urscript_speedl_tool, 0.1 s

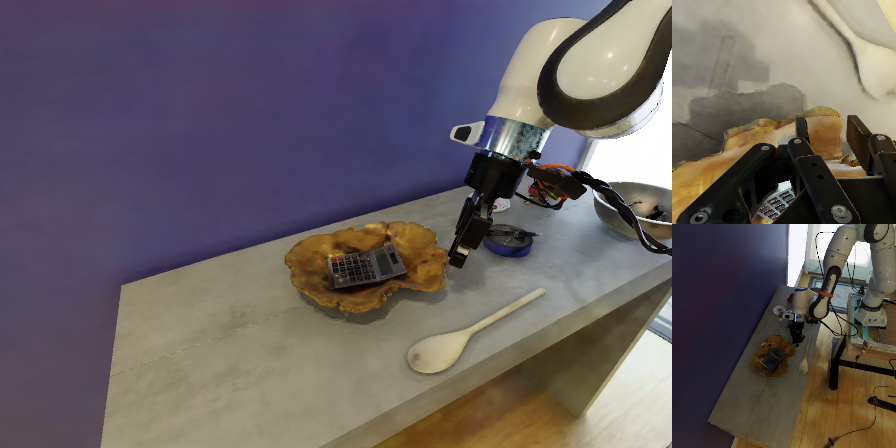R 188 345 424, -30 93 -22, -29 -30 -91, 35. Camera 442, -2 54 84, 100 4 0

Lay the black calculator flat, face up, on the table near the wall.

speedl(in_tool([-0.050, -0.028, -0.001, -0.14, -0.16, 0.65]), a=5)
rq_move(154)
